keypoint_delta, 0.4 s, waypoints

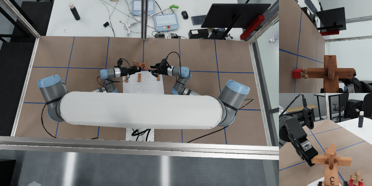R 87 1299 628, -79 51 33, 43 8 90, 38. L -8 1297 622, 94 24 24, 26 -97 -3, 28. Camera 1635, -1 95 30, 100 1 0

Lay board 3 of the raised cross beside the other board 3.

R483511506502501505499500496 L500500500493527501507474500
